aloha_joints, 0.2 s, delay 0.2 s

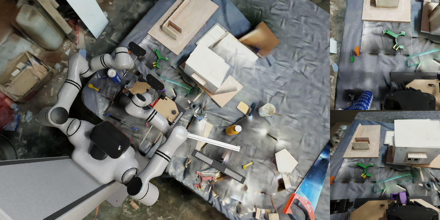R joints 88 102 -123 -86 -131 -100 263, 407 5 158, 50 0 -87, 0 -100 0, 18. L joints -64 -87 102 76 119 107 -227, 405 180 129, 13 0 -99, 3 -100 1, 6. Camera 179 -200 1321, 14 11 -98, 63 -78 0
[-1.121, -1.515, 1.788, 1.321, 2.085, 1.873, -3.956, 0.09, 1.541, 1.774, -2.152, -1.496, -2.280, -1.753, 4.598, 0.28]

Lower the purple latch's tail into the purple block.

[-1.121, -1.515, 1.788, 1.321, 2.085, 1.873, -3.956, 0.10, 1.562, 1.797, -2.157, -1.458, -2.285, -1.731, 4.583, 0.00]
